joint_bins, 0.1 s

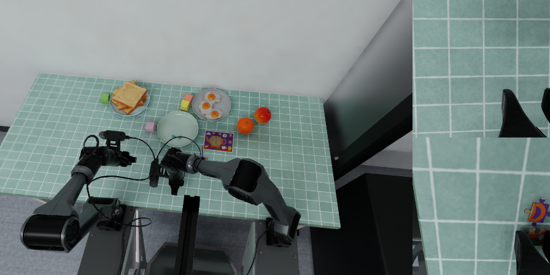R joints 69 123 -87 0 59 -22, 145 84 21, 0 -1 -100, 100 3 0, 19. L joints 2 59 -23 -5 38 7, 194 299 82, 35 0 -94, -1 -100 0, 29. Camera -153 -37 979, 46 3 -89, 9 -100 2

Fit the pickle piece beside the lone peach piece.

128 128 128 128 128 128 45 128 128 128 128 128 128 77
